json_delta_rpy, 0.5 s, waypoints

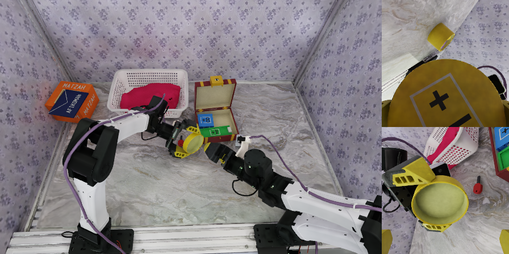R 248 -73 166, 71 63 -30, 12 -54 -83, 93. L 299 -2 142, -28 -90 -33, 51 -43 74, 85. Camera -122 35 848, 57 -4 -82, -4 -100 2

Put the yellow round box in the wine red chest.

{"right": {"position": {"x": -41.0, "y": -89.4, "z": -40.5}, "rotation": {"roll": -25.8, "pitch": 18.7, "yaw": -23.9}, "grip": 1.00}, "left": {"position": {"x": 9.1, "y": 102.2, "z": -6.8}, "rotation": {"roll": 25.9, "pitch": -52.1, "yaw": -21.5}, "grip": 0.79}}
